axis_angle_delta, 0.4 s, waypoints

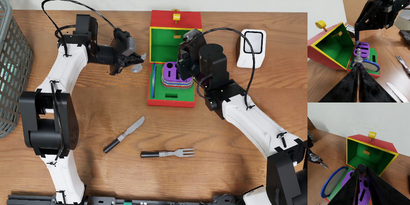R 456 -58 199, 81 39 -43, 44 -90 2, 17. L 441 77 174, 9 -91 -42, -100 -10 0, 6. Camera 27 26 893, 35 1 -94, 0 -100 -1

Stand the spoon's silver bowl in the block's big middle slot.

right position: -0.3 0.5 -0.9; rotation: 0.35 0.87 0.34 1.7; gripper: 0.0
left rotation: 0.26 0.86 0.44 0.2; gripper: 0.0
